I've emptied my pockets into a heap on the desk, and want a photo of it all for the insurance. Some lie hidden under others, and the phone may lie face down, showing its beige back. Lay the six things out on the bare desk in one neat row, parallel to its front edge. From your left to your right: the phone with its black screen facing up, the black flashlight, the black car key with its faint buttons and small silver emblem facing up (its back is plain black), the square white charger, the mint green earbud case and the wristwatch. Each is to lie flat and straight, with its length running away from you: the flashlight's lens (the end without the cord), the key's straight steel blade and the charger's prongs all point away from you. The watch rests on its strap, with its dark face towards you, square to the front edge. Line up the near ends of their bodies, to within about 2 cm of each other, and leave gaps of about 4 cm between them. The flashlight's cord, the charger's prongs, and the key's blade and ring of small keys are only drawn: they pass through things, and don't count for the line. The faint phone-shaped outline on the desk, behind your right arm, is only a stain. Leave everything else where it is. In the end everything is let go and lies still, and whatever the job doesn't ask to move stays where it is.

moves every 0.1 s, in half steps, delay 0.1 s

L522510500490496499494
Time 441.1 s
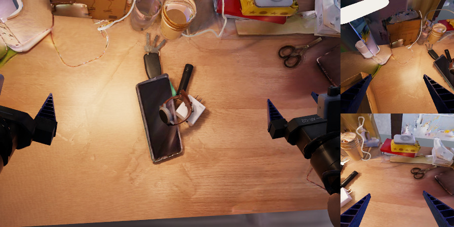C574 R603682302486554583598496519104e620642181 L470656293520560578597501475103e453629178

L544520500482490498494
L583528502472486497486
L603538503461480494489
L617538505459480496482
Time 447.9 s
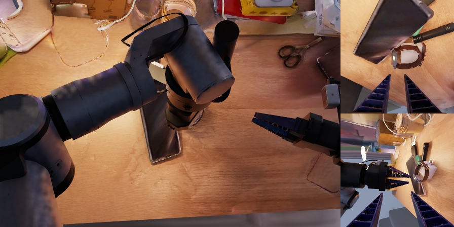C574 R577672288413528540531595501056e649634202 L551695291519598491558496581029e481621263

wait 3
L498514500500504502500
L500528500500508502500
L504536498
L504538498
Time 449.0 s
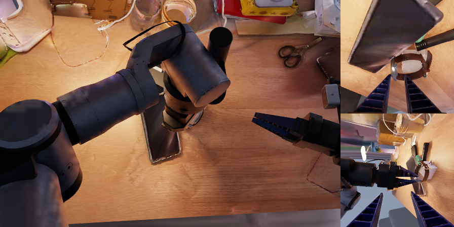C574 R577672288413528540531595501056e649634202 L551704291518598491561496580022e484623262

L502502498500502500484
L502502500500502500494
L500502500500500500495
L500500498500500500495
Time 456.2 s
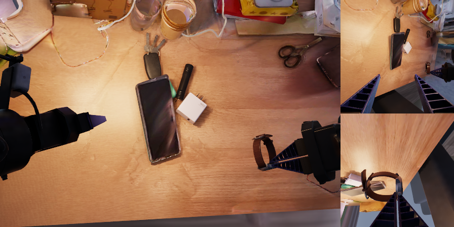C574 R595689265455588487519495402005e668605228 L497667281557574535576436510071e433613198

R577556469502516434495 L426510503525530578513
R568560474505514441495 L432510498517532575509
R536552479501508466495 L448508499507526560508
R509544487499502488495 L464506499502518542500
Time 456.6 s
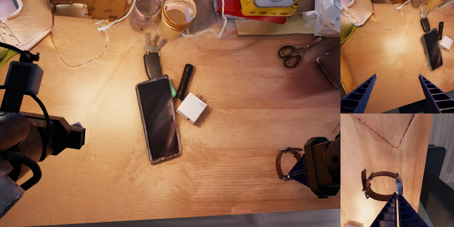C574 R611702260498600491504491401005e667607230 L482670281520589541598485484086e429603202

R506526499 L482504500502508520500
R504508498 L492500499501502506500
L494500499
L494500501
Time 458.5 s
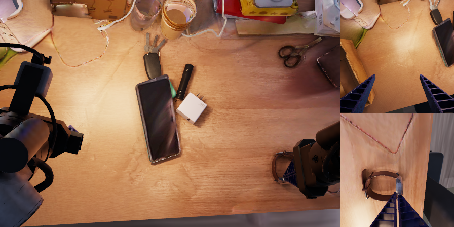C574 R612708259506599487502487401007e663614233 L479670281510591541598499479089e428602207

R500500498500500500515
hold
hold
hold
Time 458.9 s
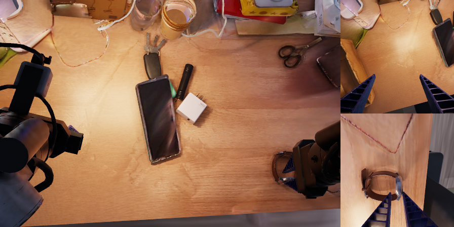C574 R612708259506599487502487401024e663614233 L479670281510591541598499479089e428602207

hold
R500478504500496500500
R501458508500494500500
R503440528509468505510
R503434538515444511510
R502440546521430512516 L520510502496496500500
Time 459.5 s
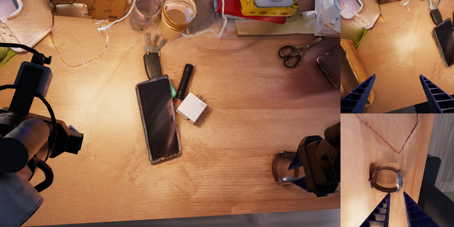C574 R612700262506599491519490402030e665609235 L479670281510591541598499479089e429603208

R502448546525422510512 L541520504494492499500
R502452544525420506517 L575534509492488497500
R502452544526420502512e515458491 L593544512490482497500
R502452546526422500517e513460489 L610546512488482497506
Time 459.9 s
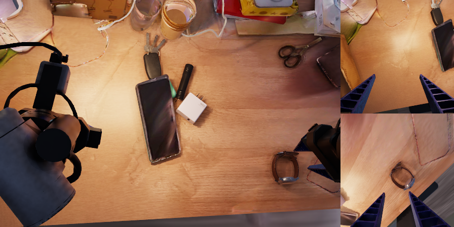C574 R613689271500600509570507429051e669597234 L488676282507593536599497488089e435613217

R502452544528422495512 L610548512486482497506
R504452544529422491517 L610550514488482497505
R502452544531422489512 L608550514488480499500e596544580
R502456542529430487516 L607550510486480499500e597528575
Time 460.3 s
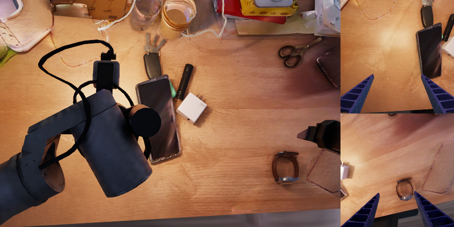C574 R614680279493596527597512481072e671588232 L510686285504596528600495504095e454631234

R501458538529434485510 L604550515488480501500
R503466530523450488510 L597552511488480501505
R502476520515466489505 L591552510488482501505
R501490508507484493500e502496496 L559548509492488503500e557498533
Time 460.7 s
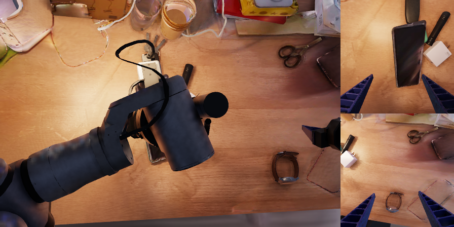C574 R614672286487591540597503525087e672579230 L531696288500598520598496519098e473636246

R500496504 L533542507496494500500e526490526
L509522505
L504506500
L506500499
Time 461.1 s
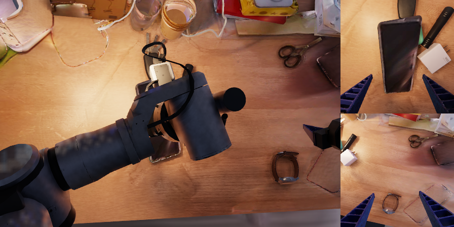C574 R614671287487590541596500529089e672578230 L536703289498598517597498524100e480636249

L506500499
L506500499
L506500499
hold
hold
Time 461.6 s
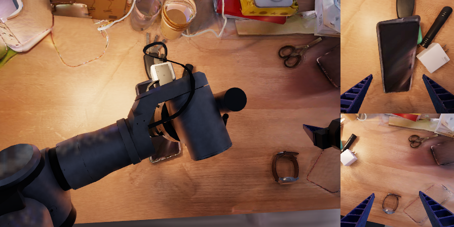C574 R614671287487590541596500529089e672578230 L537703289499598517597497523100e480636249

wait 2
L500512502
L498526504498500496500
L496536504
L494538503
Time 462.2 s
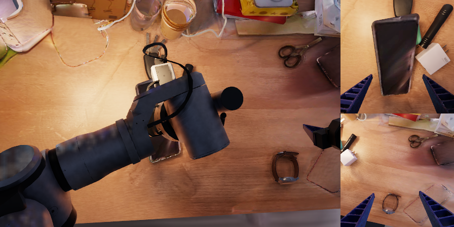C574 R614671287487590541596500529089e672578230 L538706289501599517597495523100e480636249

L496530502e500498504
L498522500e499496506
L496510504
L496504502
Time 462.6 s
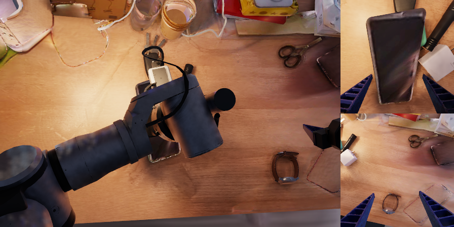C574 R614671287487590541596500529089e672578230 L538711290501599516597495523100e480636249

L498500502500500500460
L498500502500500500460
L498500502500500500465
L498500502500500500475
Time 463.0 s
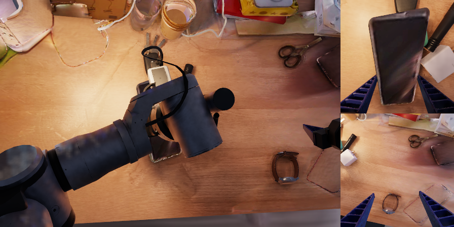C574 R614671287487590541596500529089e672578230 L537712290501599516597496523078e480636249

L498500500500500500475
L498500500500500500475
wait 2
L494478499
L489456495500502502490
L462456477494508501490
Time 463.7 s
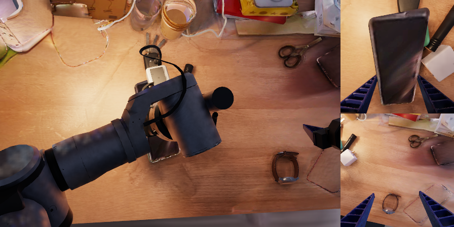C574 R614671287487590541596500529089e672578230 L536709289500599516597496523078e478635249

L436468460490514499490
L407488448486516503490
L410498440484518501490
L411512444486516501490e419468469
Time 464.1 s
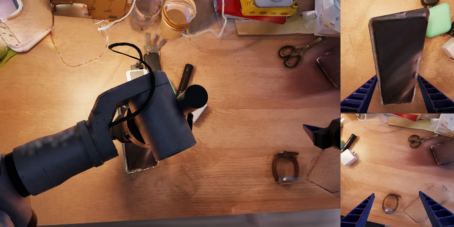C574 R614671287487590541596500529089e672578230 L521704281500600508599499513078e466632246

L417520447488514499490e427468469
L449530465492510499490
L478538482494504501490
L497524494
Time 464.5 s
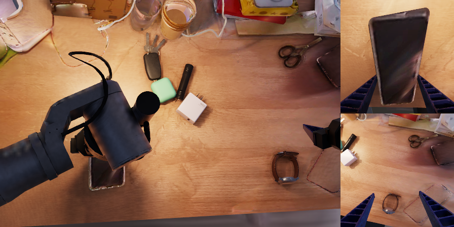C574 R614671287487590541596500529089e672578230 L507709273500600500600500505078e454627240

L500508496
hold
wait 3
L502510500
L502520500
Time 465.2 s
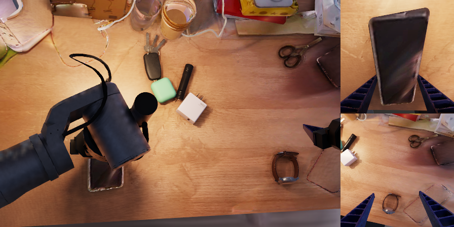C574 R614671287487590541596500529089e672578230 L507711272500600499600500505078e454628240

L500520500
L498516500
L498508500500502500520
L500502498500500500520
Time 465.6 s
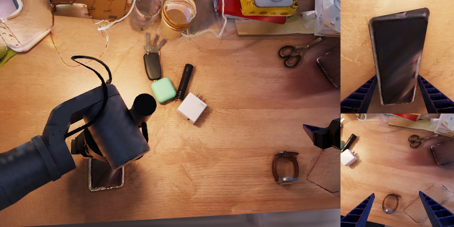C574 R614671287487590541596500529089e672578230 L507714272500600499600500504079e455629239

L500502498500500500517
hold
hold
hold
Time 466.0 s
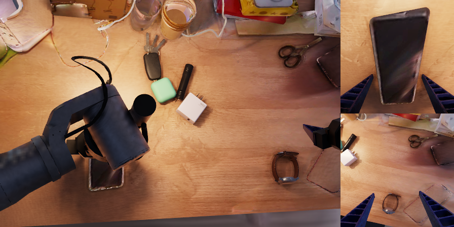C574 R614671287487590541596500529089e672580231 L507715272500600500600500504097e454629239

hold
R478512502494508503500 L498478500
R456522506488518505500 L496454500
R423534513483528510495 L481428510510504497500
R405544519479536508495 L467416515516510497500
R391550520477540508493 L447412517522514496500
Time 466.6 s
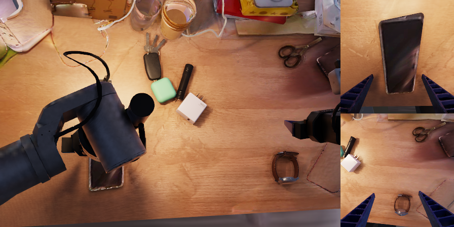C574 R604677288490594534599506512086e666596239 L504705273501600503600499502097e449624238

R392550522478542506495 L440410520528516495500
R393552520478542504493 L432410520532518497495
R393554520476542502495e379570559 L433410518532520497495
R396554522476544500493 L433414518530518497495
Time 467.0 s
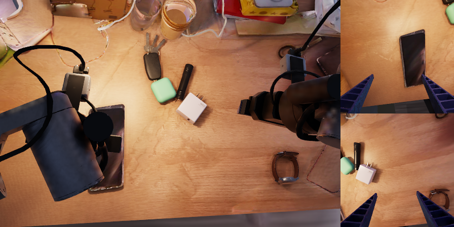C574 R581688292494598520597510480078e645617256 L491686277505597523599497490094e435607229

R398554521478546498495 L437418516528514499500e459374429
R403554519480544496493 L453438510520510500500e479394448
R409554518482540496500 L467458507514508501500
R441548513488526495500 L484480503506504501500
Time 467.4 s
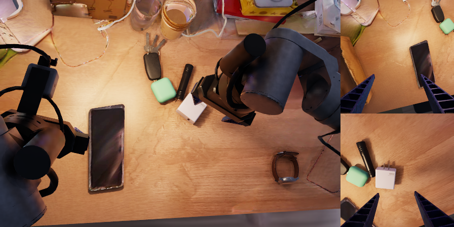C574 R560699296499600505586504449069e620625264 L480672281509592539598499480091e427584217

R469542509494516497500 L494494499
R493526507498508498500
R498508504
hold
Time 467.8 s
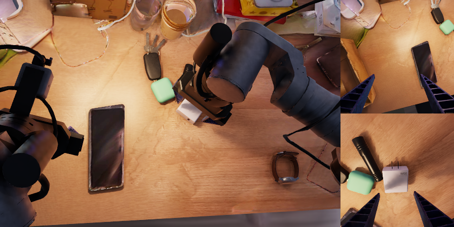C574 R553706297501600500581499441068e609627265 L479670281509591541598500479091e426579216

hold
hold
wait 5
R500512498
R498526498
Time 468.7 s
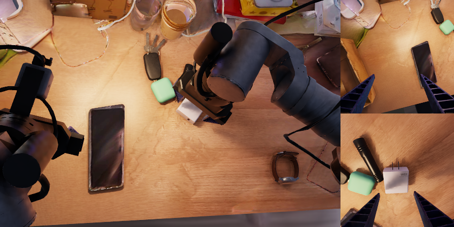C574 R553706297500600501581500441068e609627265 L479670281509591541598500479091e427579216

R500536496
R500538496
R502530498
R502522496
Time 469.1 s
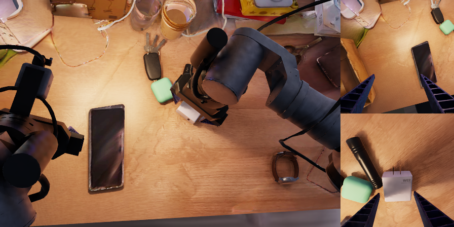C574 R553712297500600501581500441068e607628264 L479670281509591541598500479091e427579216

R502512498500500500460
R500506496500500500460
R500502498500500500470e503490508
R500502498500500500474e503490510
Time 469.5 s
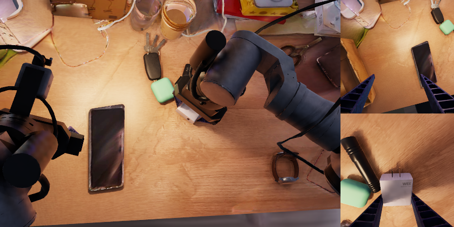C574 R553714297500600501581500441052e607628263 L479670281509591541598500479091e427579216

R500502498500500498474
R500502498500500498474
hold
hold
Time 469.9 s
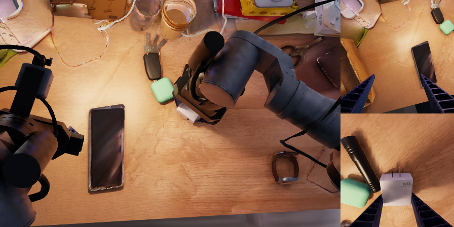C574 R553714297501600501581500441052e607627264 L479670281509591541598500479091e427579216

hold
R502480498
R502456498
R508442475500488502490
R514440453500476502490
R527468417498462500490
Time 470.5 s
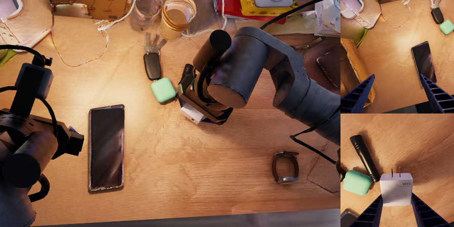C574 R555705294501600502584500445052e612626265 L479670281509591541598500479091e427579216

R531490397498452500490
R539504382498448500490
R540504384500446500490
R538514388498448500490
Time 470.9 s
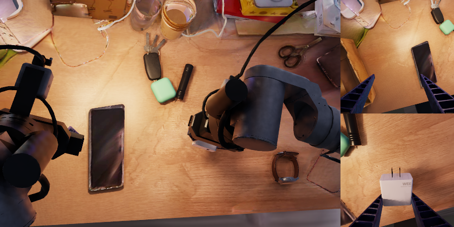C574 R562703275500600502597500476052e624627261 L479670281509591541598500479091e427579216

R535522394498452500490
R524532432498472498490e523500488
R510540461496488498490e506502495
R505526489
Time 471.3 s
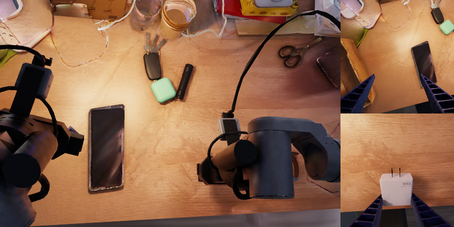C574 R567708259500600502600500502052e630629256 L479670281509591541598500479091e427579216

R503510492
R501502494
R502502496
R502502496
R501500494
R501500494
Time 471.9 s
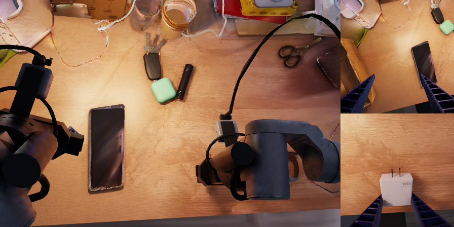C574 R567710258500600501600500503052e630629256 L479670281509591541598500479091e427579216

hold
hold
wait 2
R500510500502498502490
R500520502
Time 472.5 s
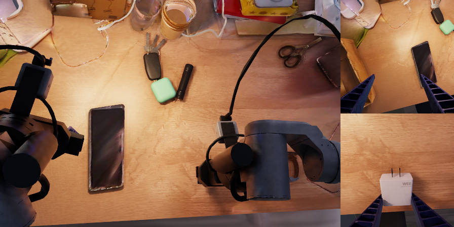C574 R567710258500600501600500503052e630629256 L479670281509591541598500479091e427579216

R502522500
R502518500
R500510498500500500520
R500504500502500500520
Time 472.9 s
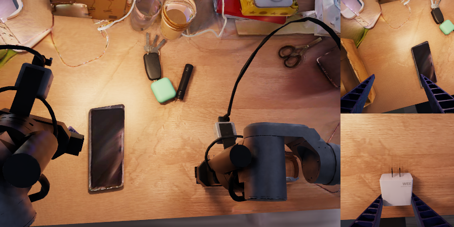C574 R568713258500600502600500504053e630629255 L479670281509591541598500479091e427579216

R500500500502500500517
hold
hold
hold
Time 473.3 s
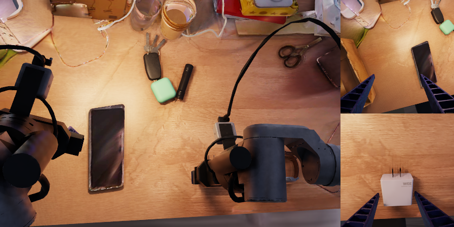C574 R568714258500600503600500504071e631629256 L479670281509591541598500479091e427579216

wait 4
R500476500
R500452500
R481440532504492504500
R467442559509486505500
R450462589515480509500
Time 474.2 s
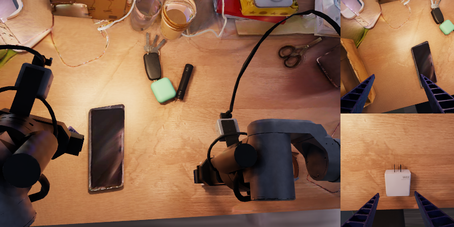C574 R566705261499600504600501507071e630627258 L479670281509591541598500479091e427579216

R443484604519476508500
R438496610521476506500
R438498612521476506500
R438498612521476506500
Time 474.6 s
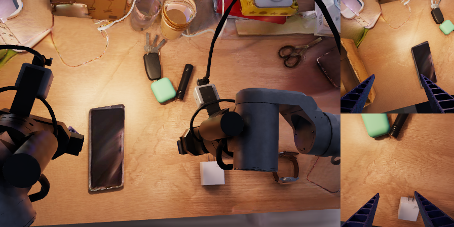C574 R554702281492598515597504526071e622623265 L479670281509591541598500479091e427579216

R440498614520478504500
R442502608520478502500e443496513
R445506603518480502500e442498507
R462516572512488503500
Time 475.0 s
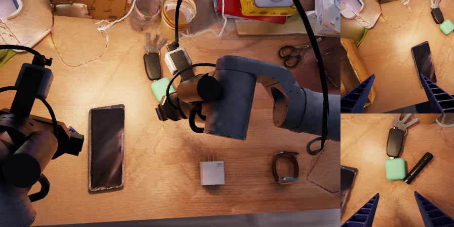C574 R542703302485595527590502543071e611621269 L479670281509591541598500479091e427579216

R478522550508494501500
R492516521
R497504508
R498498504
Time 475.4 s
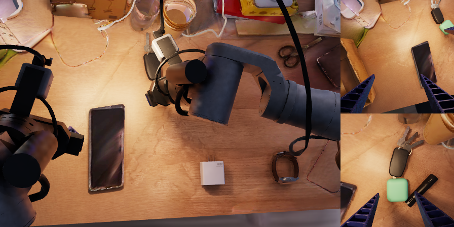C574 R538706310483594531588500547071e605621269 L479670281509591541598500479091e427579216

hold
R498498502
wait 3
R498512502500502500500
R498524504500506500500
R500534504
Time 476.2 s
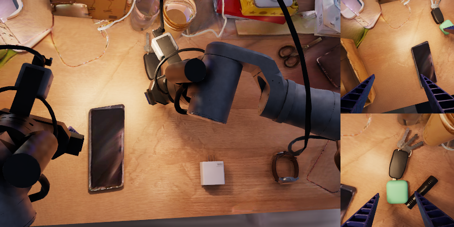C574 R537707311483593531589500546071e604621269 L479670281509591541598500479091e427579216

R500540504
R502532502
R502524502
R502512502500500500460
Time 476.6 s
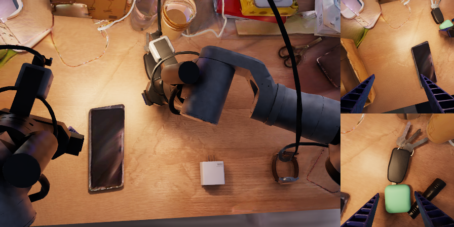C574 R537713312484594531589500545071e602623267 L479670281509591541598500479091e427579216

R502504498500500500460
R502502498500500500465
R502502500500500500474
R502502500500502500474
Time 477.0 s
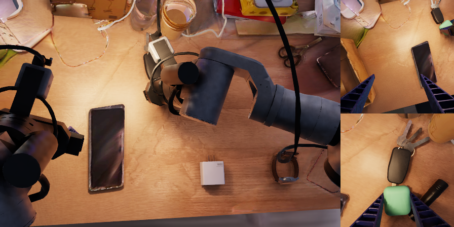C574 R537714312483593531589501545049e601624267 L479670281509591541598500479091e427579216

R502502500500502500474
Re499492506
Re499492506
hold
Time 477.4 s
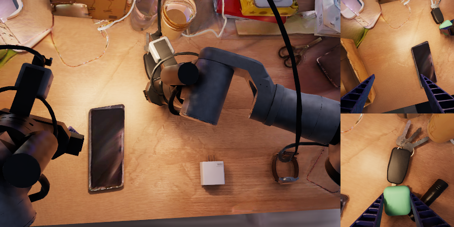C574 R537714312483593532589501545049e602623268 L479670281509591541598500479091e427579216

R502476500
R502452500
R520438480500504500490
R540440458500510500490
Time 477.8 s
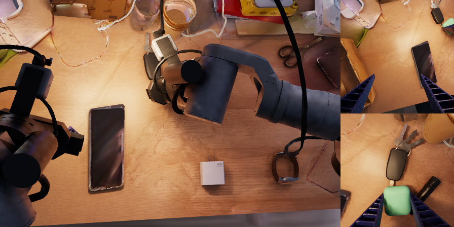C574 R539708311484594532590500544049e605621269 L479670281509591541598500479091e427579216

R566468434500514500490
R577490419498516502490
R588504408498518500490
R586502410498518500490
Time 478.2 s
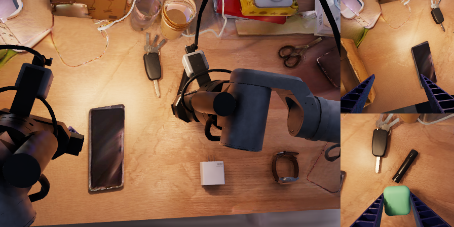C574 R553703299488593534595500532049e621621266 L479670281509591541598500479091e427579216

R586504408498518500490e581522444
R588504410498520500490e580520434
R588506404496520502490
R588502410498520500490
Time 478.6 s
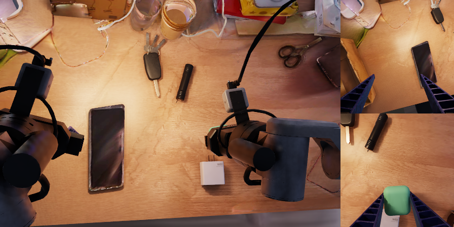C574 R572703282494593535598500518049e638624255 L479670281509591541598500479091e427579216

R586512410498518500490
R579518416498518500490
R551532443498512500490
R522540472e515510463
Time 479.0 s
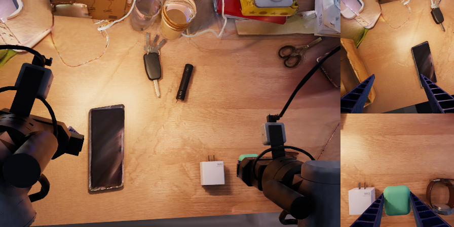C574 R588706267499593536600500505049e651623243 L479670281509591541598500479091e427579216

R507526491e504510480
R503510494
R496500500
hold
